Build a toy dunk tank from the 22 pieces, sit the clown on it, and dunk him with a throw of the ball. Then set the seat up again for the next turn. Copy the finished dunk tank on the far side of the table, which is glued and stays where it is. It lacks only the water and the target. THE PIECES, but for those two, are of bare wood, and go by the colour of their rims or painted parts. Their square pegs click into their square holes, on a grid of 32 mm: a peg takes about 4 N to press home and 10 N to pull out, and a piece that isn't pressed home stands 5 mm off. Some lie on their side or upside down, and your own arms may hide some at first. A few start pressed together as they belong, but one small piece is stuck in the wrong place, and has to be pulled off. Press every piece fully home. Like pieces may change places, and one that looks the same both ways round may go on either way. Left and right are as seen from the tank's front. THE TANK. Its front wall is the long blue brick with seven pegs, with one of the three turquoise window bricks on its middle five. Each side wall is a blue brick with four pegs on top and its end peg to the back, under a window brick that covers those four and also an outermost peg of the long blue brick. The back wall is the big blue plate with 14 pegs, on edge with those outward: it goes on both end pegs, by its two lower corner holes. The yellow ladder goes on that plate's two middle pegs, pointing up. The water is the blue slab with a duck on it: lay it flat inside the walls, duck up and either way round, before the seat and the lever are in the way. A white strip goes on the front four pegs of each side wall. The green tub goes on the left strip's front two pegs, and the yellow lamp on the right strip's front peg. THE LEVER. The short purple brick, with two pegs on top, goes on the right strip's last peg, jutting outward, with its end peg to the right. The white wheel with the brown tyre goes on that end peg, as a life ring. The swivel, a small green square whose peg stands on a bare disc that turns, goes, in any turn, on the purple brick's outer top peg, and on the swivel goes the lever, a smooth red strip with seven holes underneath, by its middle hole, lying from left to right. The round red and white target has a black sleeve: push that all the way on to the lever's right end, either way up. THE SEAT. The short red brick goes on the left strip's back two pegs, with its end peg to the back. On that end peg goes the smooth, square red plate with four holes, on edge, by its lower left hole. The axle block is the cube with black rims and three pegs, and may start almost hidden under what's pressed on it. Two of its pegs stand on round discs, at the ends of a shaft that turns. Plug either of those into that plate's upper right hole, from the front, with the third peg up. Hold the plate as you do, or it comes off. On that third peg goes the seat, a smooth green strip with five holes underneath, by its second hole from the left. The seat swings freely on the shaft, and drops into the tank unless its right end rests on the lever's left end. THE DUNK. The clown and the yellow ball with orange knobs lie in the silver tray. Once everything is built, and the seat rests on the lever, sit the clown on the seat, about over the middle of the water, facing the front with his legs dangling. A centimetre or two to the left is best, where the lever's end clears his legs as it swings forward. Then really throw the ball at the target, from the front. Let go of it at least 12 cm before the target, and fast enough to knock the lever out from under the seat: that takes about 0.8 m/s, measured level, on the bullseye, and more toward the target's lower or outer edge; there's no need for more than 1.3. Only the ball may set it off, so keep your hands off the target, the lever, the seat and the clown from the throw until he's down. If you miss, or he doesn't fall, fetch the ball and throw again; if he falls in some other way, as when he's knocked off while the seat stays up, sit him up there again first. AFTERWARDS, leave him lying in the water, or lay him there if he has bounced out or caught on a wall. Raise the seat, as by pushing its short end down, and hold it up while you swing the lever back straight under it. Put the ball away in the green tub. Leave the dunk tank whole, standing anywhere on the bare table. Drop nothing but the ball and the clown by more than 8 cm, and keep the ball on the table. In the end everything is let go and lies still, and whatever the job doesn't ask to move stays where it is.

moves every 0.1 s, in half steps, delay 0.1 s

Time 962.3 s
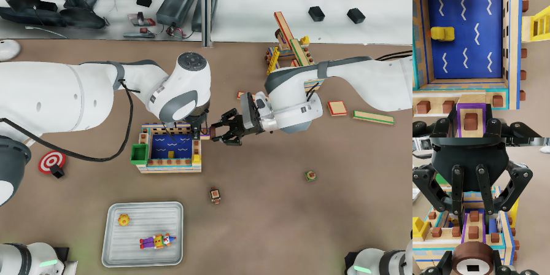C563 R507700354412547498498499600051e639595314 L494703353500600499500501600032e415579285

R476492495 L523514498
R481494498 L517516497500500496490
R486496498501498503490 L511516496501500498490
R489498499502500501490 L504516495
R489498499 L504518495500500500490
R489498499 L504518495
R489498499 L504518495
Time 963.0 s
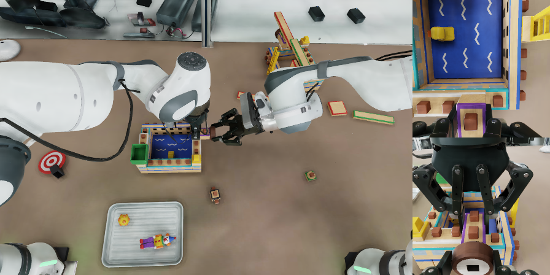C563 R507700354412547498498499600051e638595314 L494703353500600499500501600032e415579285

R489498499 L504518495
R489498499 L504518495
R491498500 L504518495
R491498500 L504518495
R491498500 L504518495
R491498500 L504516495
R491498500 L504518495
R491498500 L504518495
R491498500 L504518495
R491498500 L504518495
R491498500 L504518495
R494500499 L504512497
R497500501 L504506497
R497500501500500500525 L504506497
R497500501500500500525 L504506497
R497500501500500500525 L504506497
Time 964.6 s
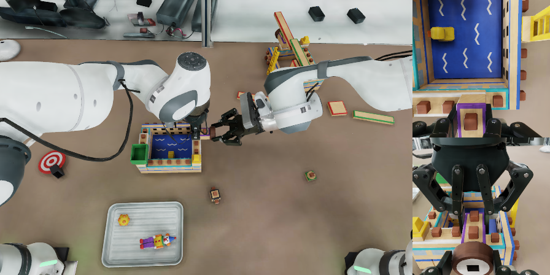C563 R507700354412547498498499600054e638595314 L494703353500600499500501600032e415579285

R497500501500500500518 L502506496
R501504503500500500506 L502506496
R503504504 L502506496
R503504504 L502506496
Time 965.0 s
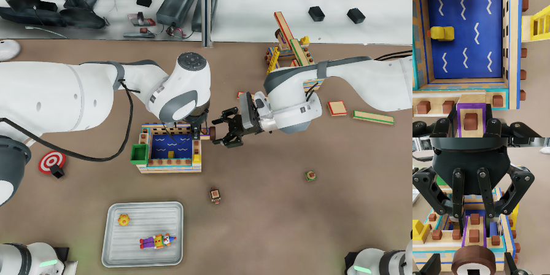C563 R507700354412547498498499600076e638595314 L494703353500600499500501600032e415579285

R504504502 L502506496
R504504502 L502506496
R504504502 L502506496
R504504502 L502506496
R504504502 L502506496
R504504502 L502506496
R504504502 L502506496
R502504501 L502506496
L502506496
L502506496
L502506496
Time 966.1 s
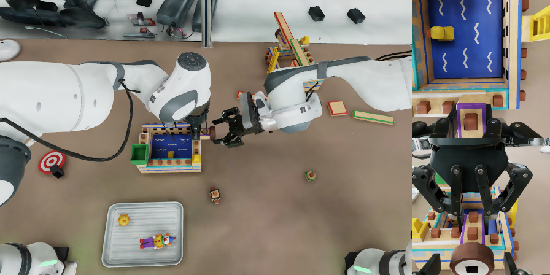C563 R507700355412547498498499600076e639596314 L494703353500600499500501600032e415579285

L502506496
L502506496
L502506496
L502506496
L502506496
L502506496
L502506496
R524486501 L502506496500500500526
R548472501 L502506496500500500526
R593464491493502492500 L502506496500500500526
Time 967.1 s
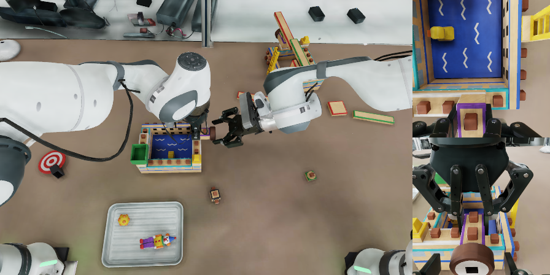C563 R507700355412547498498499600076e639595314 L495703354500600499500501600035e416579285

R636458477483504485500 L499506497499500502520
R661466456466512468500 L495478493496500503508
R674480437455516451500 L492448494
R667494430449522440482 L458420495
